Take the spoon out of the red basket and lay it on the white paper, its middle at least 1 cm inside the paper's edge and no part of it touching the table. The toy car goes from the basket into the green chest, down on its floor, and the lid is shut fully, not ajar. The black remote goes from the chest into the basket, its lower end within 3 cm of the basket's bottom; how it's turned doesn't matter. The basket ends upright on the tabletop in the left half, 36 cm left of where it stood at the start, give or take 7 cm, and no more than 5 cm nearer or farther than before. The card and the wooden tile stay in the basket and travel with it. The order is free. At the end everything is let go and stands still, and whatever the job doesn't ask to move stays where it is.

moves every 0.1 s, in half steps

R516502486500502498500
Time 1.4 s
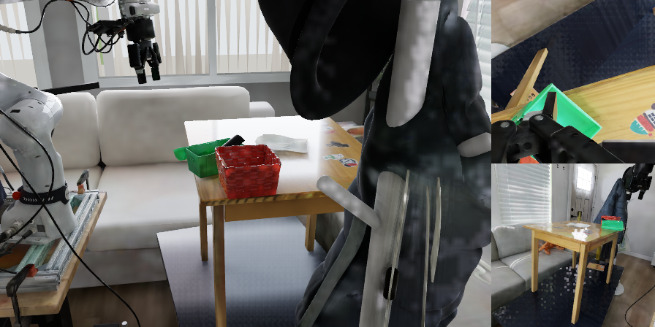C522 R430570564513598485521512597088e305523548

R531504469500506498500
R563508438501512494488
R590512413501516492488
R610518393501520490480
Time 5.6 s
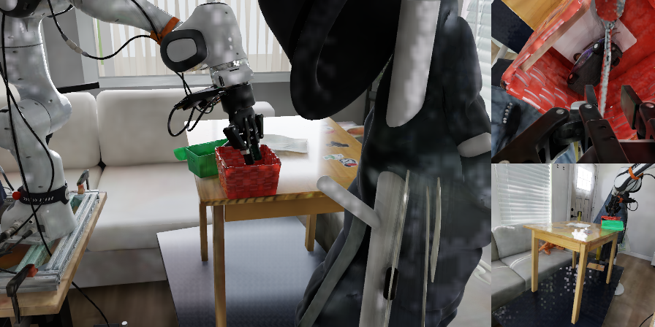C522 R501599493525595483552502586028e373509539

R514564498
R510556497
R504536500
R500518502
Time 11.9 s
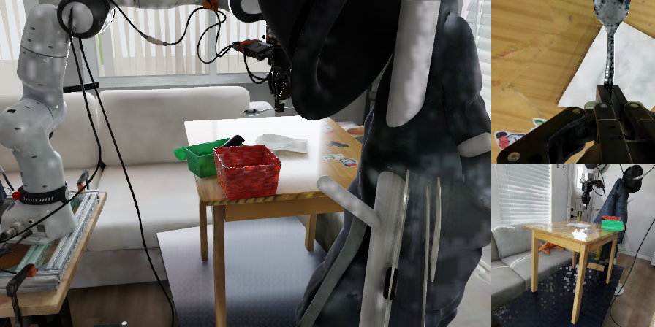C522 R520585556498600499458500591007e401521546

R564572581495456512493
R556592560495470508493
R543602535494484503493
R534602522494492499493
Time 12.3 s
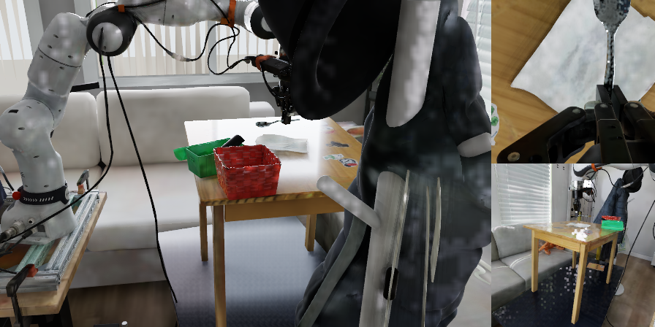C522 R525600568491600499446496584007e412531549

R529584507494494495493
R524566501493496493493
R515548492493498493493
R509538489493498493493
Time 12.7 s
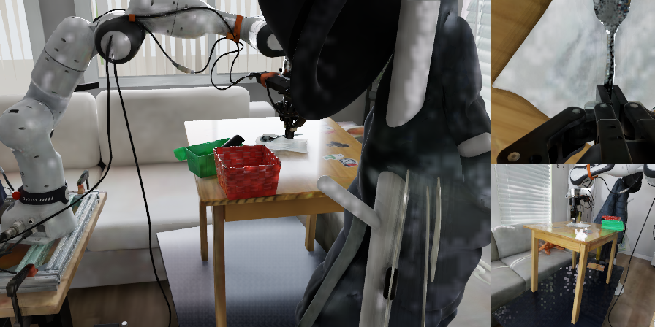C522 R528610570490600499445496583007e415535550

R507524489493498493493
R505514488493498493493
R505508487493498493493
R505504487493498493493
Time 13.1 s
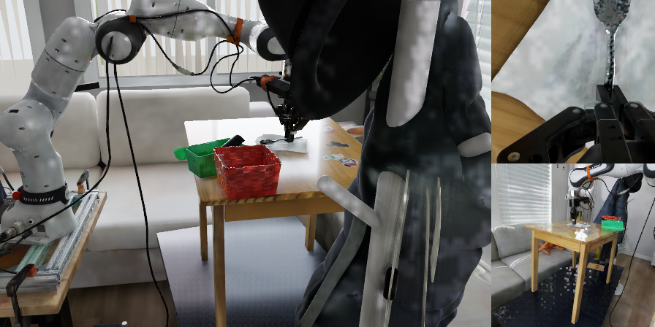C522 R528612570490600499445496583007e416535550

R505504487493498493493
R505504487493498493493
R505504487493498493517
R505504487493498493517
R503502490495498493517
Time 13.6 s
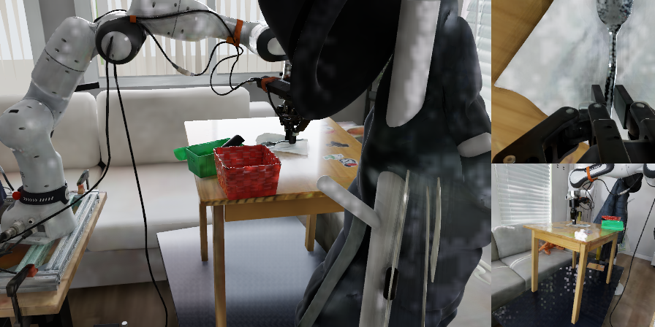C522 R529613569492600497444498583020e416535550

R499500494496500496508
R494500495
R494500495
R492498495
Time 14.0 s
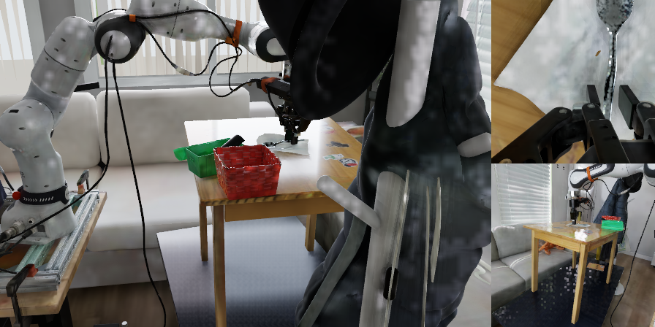C522 R529613569493600496444499583024e415534550

R492498495
R492498495
R492498495
R492498495
R494498495
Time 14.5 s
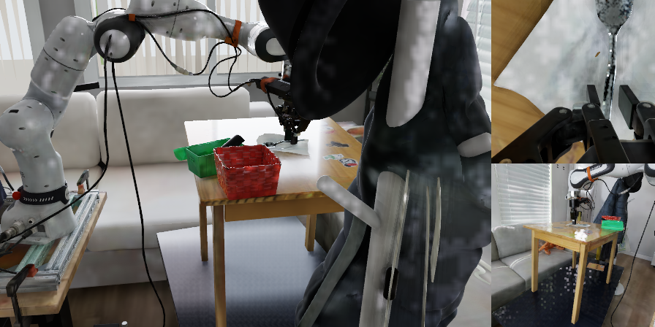C522 R529613569494600496444500583024e415534550

R494498495
R496498496
R498498498
R500498498
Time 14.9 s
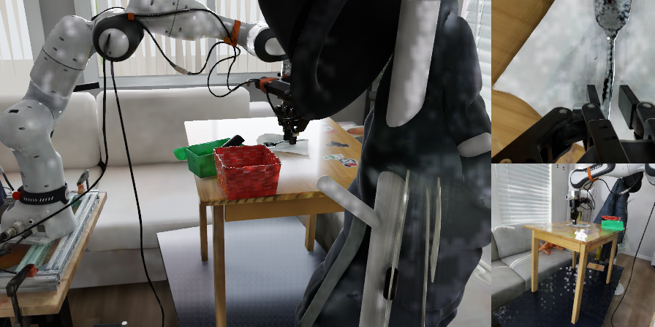C522 R528613569493600496443500582024e414533550

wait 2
R502498498
R502498498
R502498498
hold
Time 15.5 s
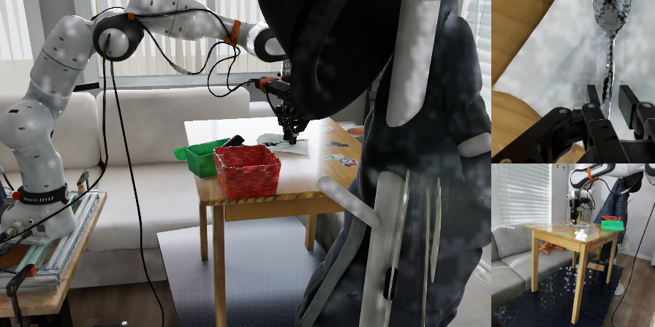C522 R528613569493600496444500583024e414533550

hold
R502478498
R500458498
R489424489500500500505
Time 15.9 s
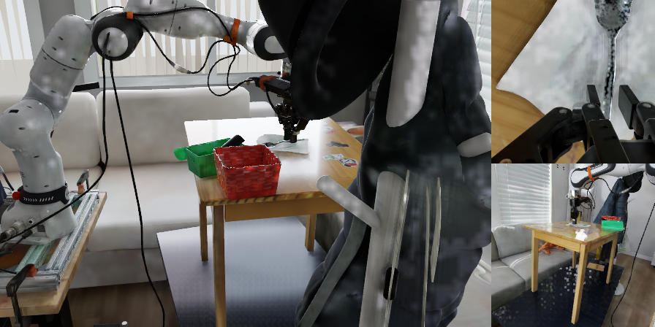C522 R528610568495600496444501583024e413532549

R474396479500500502505
R452376461500498504513
R435368449502498504508
R413388432504494502513
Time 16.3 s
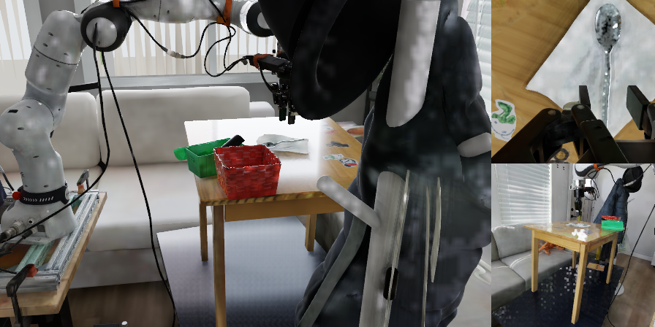C522 R524593562496600494446503584038e407526548

R392414420506490501506
R372452414508486501510
R359478409510484499505
R364496415510484497509
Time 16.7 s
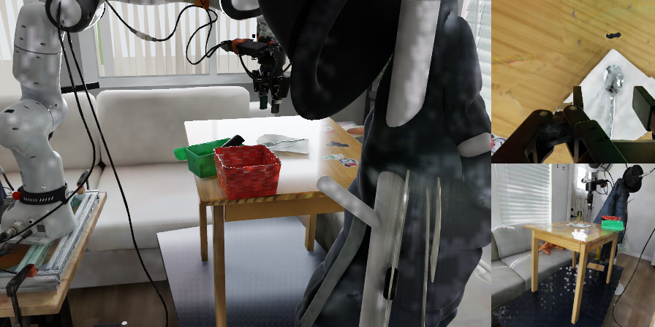C522 R509584547497600495443503582048e391516544

R372506422511484495505
R395506445511486495505
R417506463511488495500
R451502489509490495500
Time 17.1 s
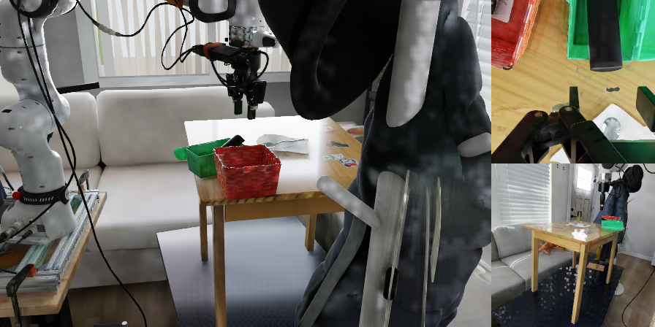C522 R494584535498600496441502580054e376510544

R475500505508492497500
R494500515508492497500
R504498517508492497500
R508498515508492497500
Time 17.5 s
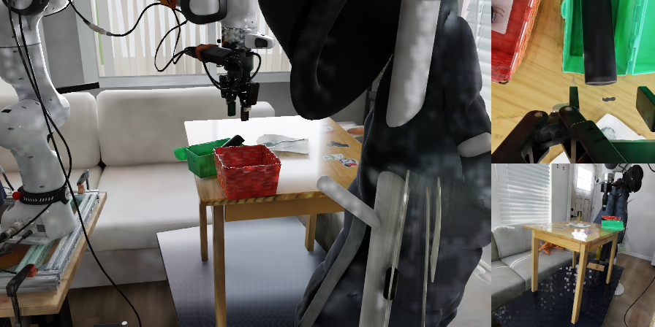C522 R491585535499600496440502580054e372509544

R510496515508492499500
R508494515508492499500
R510492515508492499500
R510492515508494499500
R510492515508494499500
R510492515508494499500
R510492515508494499500
R510492515508494499500
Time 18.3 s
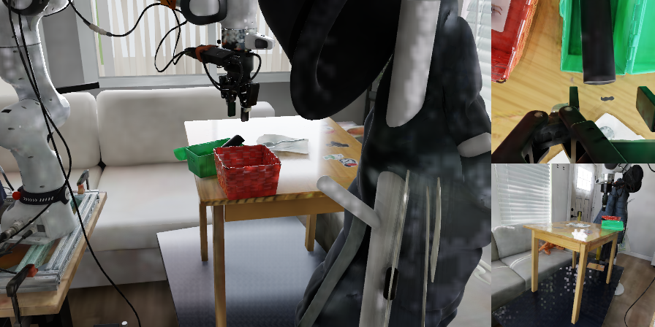C522 R491585536499600498440501580054e372509544

R509492511506494499500
R509492507504496498500
R508494503
R506496501
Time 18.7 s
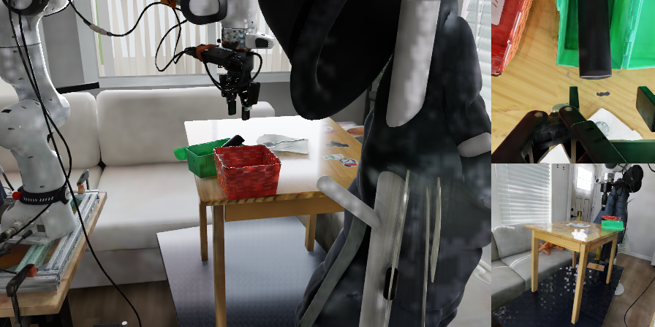C522 R491584537499600499438500579054e372509544

R506496499
R506496499
R506496499
R506496501
R506496501
R506498501
R504498500
R504498500
R500516496500498500500
R497532492500496500500
R493556487500494500500
R489576487
R491580491
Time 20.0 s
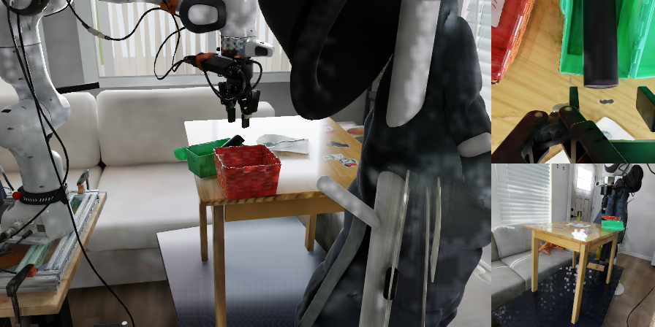C522 R491591535500600499436500577054e372509544

R494576495
R498560498
R500546500
R500530500
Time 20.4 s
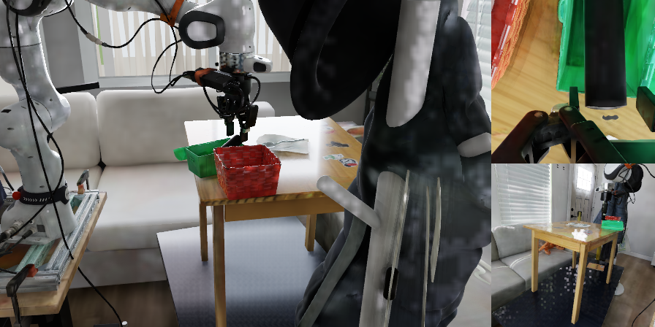C522 R490599535499600500436500577054e372509544

R502518500
R502512500
R502508500
R502508500500498500460
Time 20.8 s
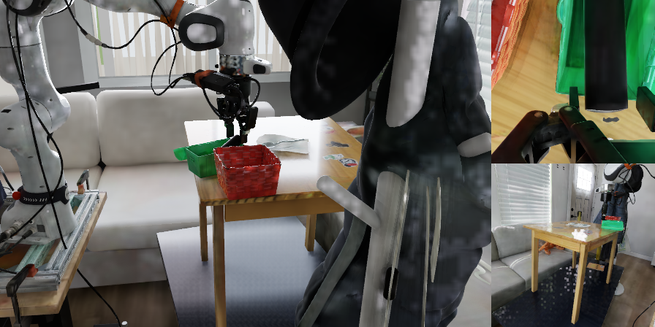C522 R490600535499600500436500577052e372509544

R502508500500498500460
R502508500500498500460
R502508500500498500460
R502508500500498500467
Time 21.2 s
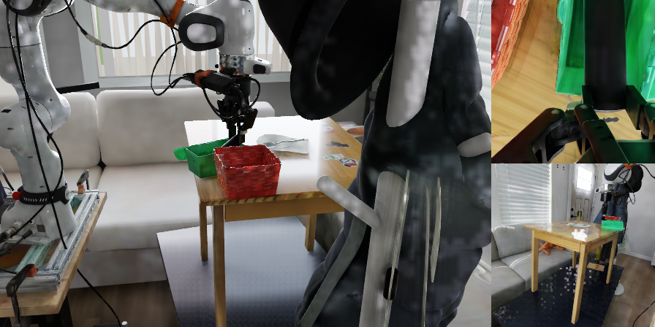C522 R490600535499600500436500577034e372509544

R502508500500498500467
R502508500500498500467
R502508500
R502508500
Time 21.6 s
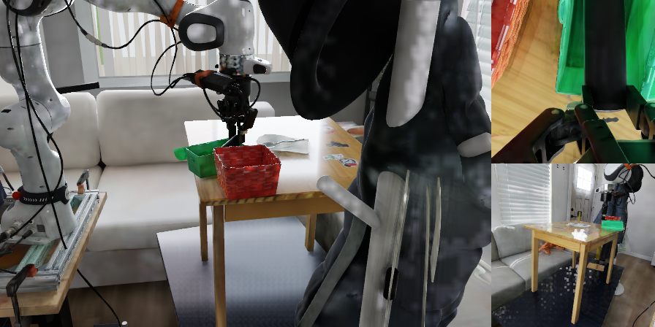C522 R490600535499600500436500576034e372509544

R502508500
R502508500
R502490500
R502472500
R502436500
R502400500
R498368500
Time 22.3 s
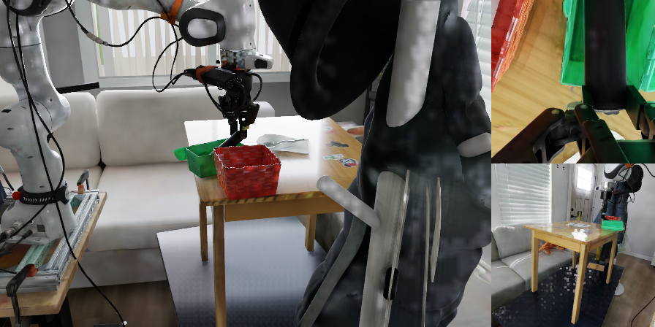C522 R492595535501600499435501576034e372509544

R492352499
R488366501
R488386501
R488424503
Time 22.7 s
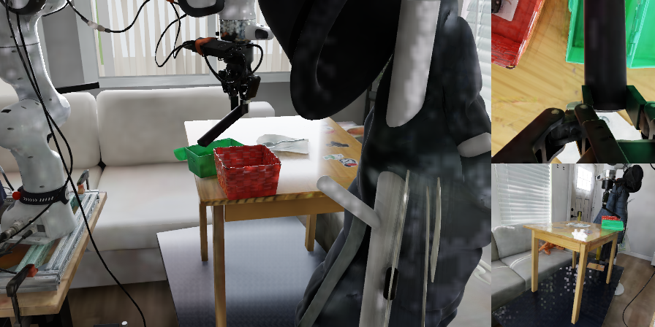C522 R492579535502600499435502576034e371508544

R488452503
R488470503
R488476503
R488476503
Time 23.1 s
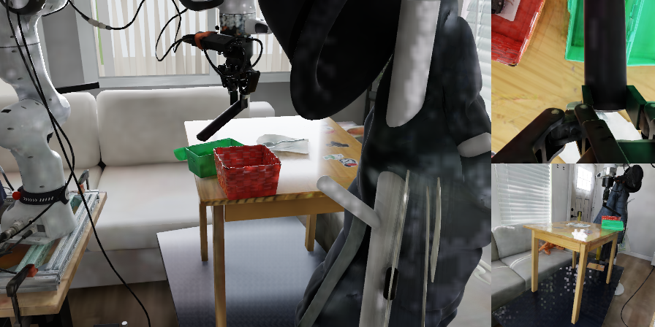C522 R491576535501600499435501576034e370508544

R492478501
R494484501
R498494500
hold
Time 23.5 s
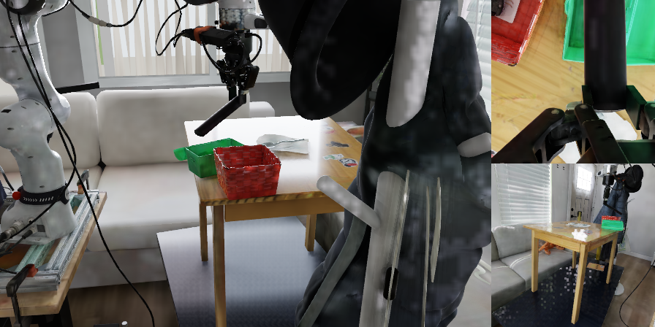C522 R491573535500600500435500576034e370508544

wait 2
R509496489502508496490
R520492478505516492490
R540482460507528487490
R560476444508538479490
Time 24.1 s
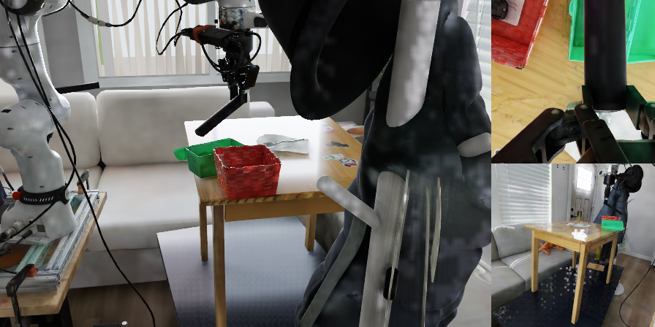C522 R492572531503600502440500580034e371508544

R553482455506532483490
R559482452508534481490
R566480449508538479490
R559482458508534481490
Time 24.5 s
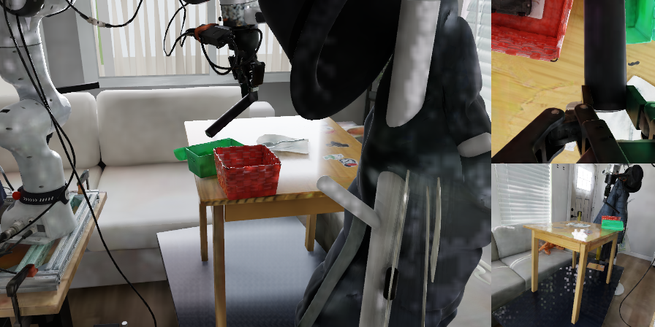C522 R499569524512599505453501588034e373509542

R562480450508536481490
R566478445510540479490
R559480452508534483490
R564490444506528485490
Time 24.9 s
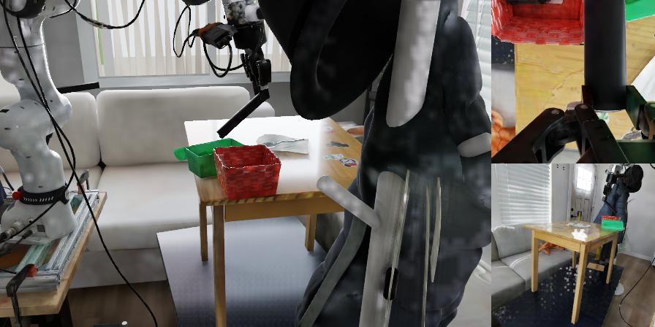C522 R506565516521597507468500595034e375510540

R571498441503522488490
R564502450503518490490
R548534465503512494490
R533562477502508496490
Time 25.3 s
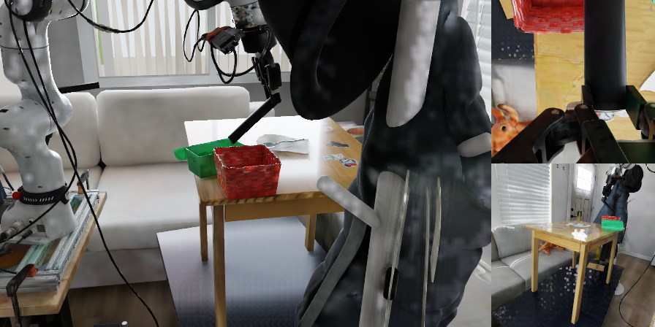C522 R513567509525597507473500596034e380511538

R519562488500506496490
R509572493500506496490
R498572498498504496490
R492568499
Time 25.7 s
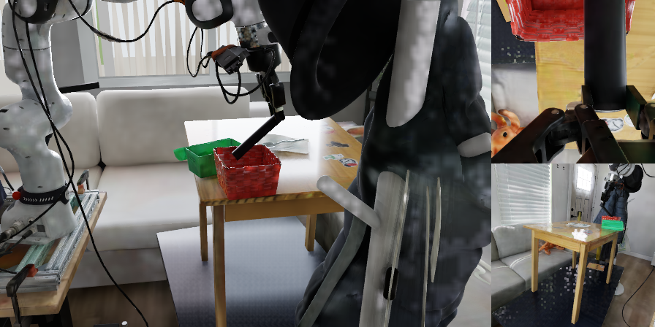C522 R514577508524597507475499597034e382512537

R490554501
R488544501
R488538501
R488534503
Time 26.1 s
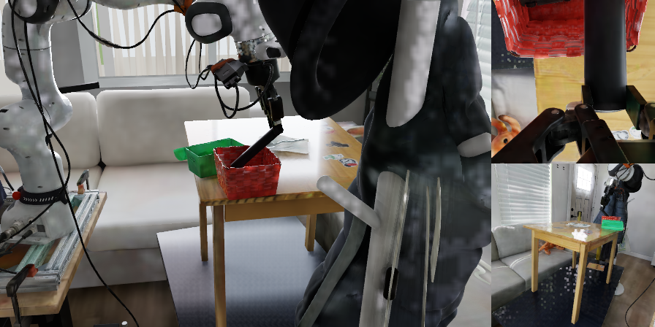C522 R514584508524597507476499597034e382512537

R488530503
R488522503
R488518503
R488518501
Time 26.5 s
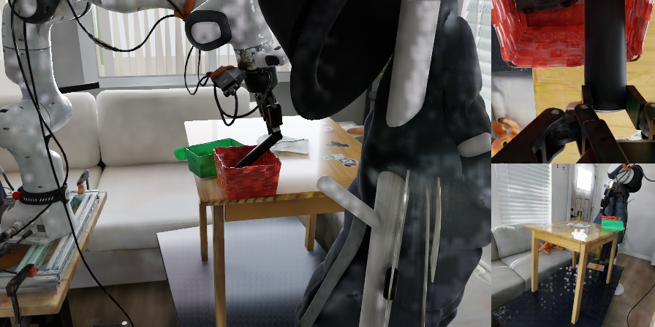C522 R513588508524597507476499597034e382512537

R488518501
R486518501
R488512501
R488506501
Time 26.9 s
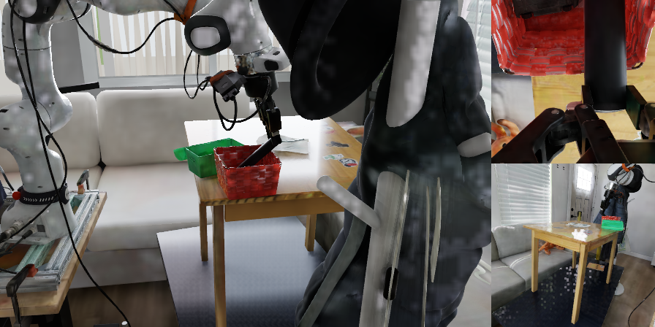C522 R513590508524597507476499597034e382512537

R490502501499500494516
R490502501499500494516
R488502501499500494516
R488502501498498496510
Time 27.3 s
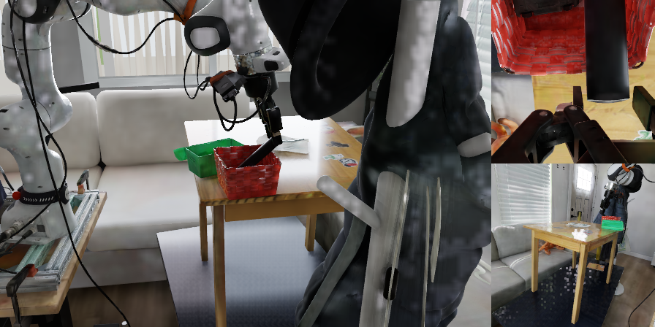C522 R513590508525597507476499597049e382512537

R488502501
R488502503
R488502503
R488502503
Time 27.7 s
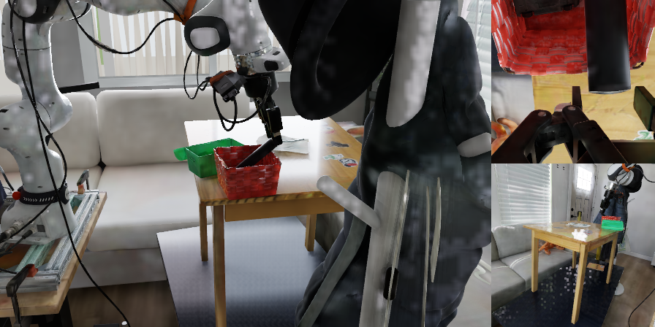C522 R513590508525597507476499597049e382512537

R488502503
R488502503
R488502501
R490500501
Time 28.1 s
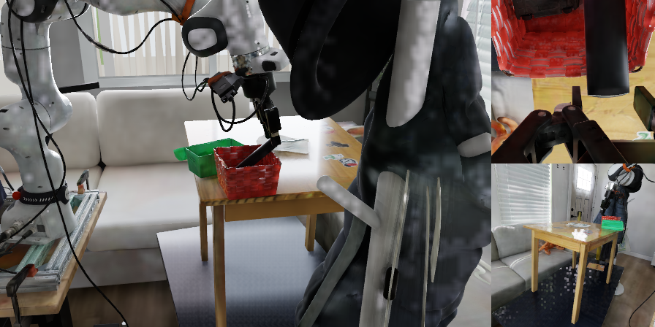C522 R512590508525596506476500597049e381512537

R494500501
hold
hold
hold
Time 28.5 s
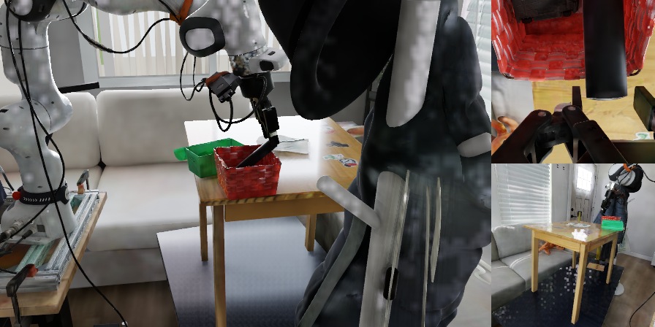C522 R511590508526596506476500597049e380511538

hold
hold
hold
hold
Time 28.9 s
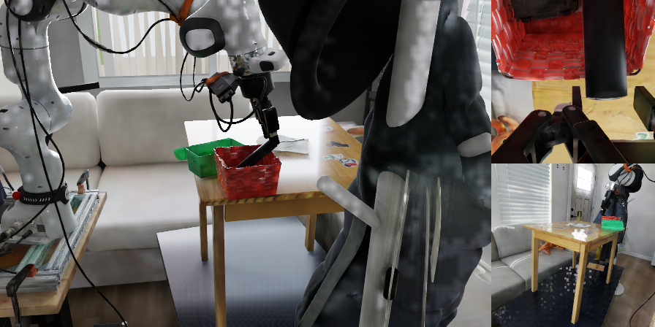C522 R512590508526596506476500597049e380511538

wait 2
R496474498
R492450497500496500500
R483446486492468501500
R476450477486442502500
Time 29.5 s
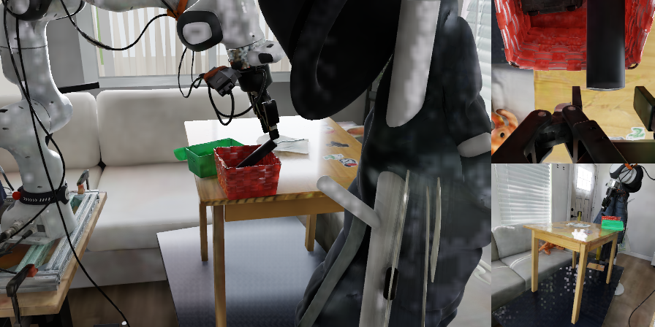C522 R511585507527596506468503595049e378511538

R471470469481418504500
R470486463479408506500
R470498461477402508500
R472500459477400508500
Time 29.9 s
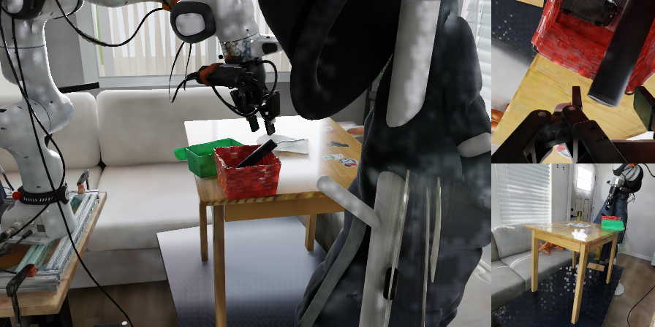C522 R506583502524597507429513570049e376510537

R474500459477398508495
R474500457475398507495
R475502453473398507495
R473502449471398507500
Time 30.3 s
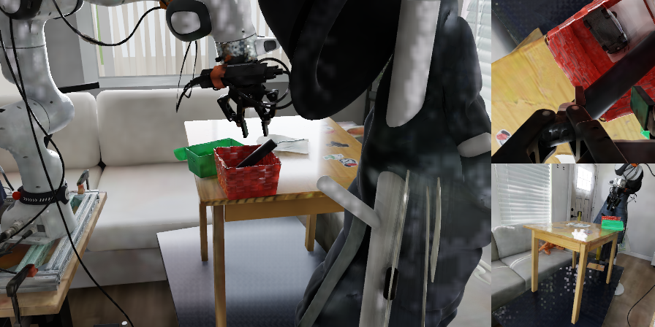C522 R501584498521598506404519523044e376510537

R473502449473402507500
R473500451473406507500
R478508459477426508500
R483518466483444508500
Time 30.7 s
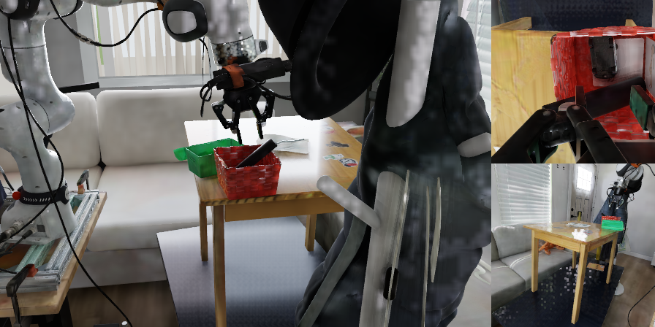C522 R498584492519598504405519477044e376510536

R488516477489466507500
R492514483491482507500
R494510485493492507500
R496508485495498506500
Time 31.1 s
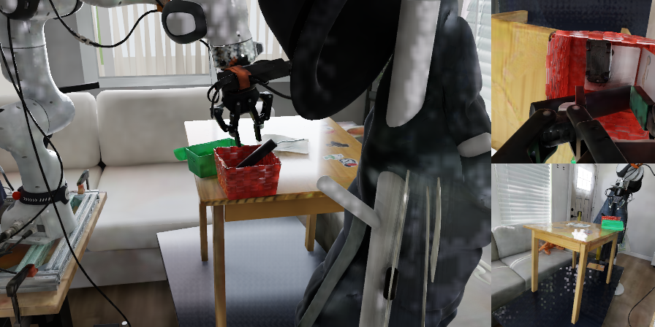C522 R497586492518598503408518466044e376510536

R498506486495500506500
R498506486495500506500
R498506486495500506500
R498506486495500506500
R498506486495500506500
R498506486495500506500
R499506490497500506500
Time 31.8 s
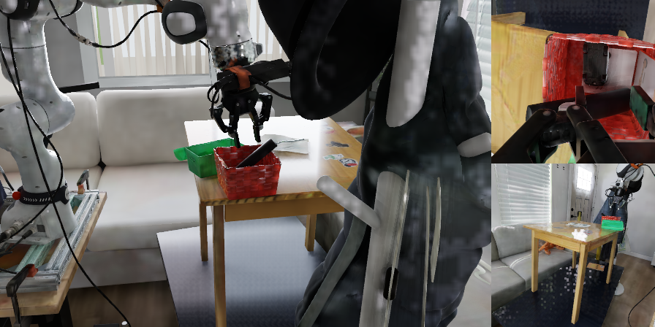C522 R497586491517599502408516466044e376510536

R501504494
hold
R504498500
R504496500
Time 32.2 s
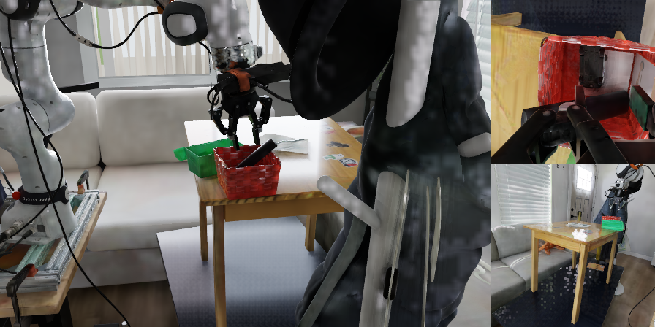C522 R497587490516599502407515465044e376510536

R504496500
R504496498
R504498498
hold
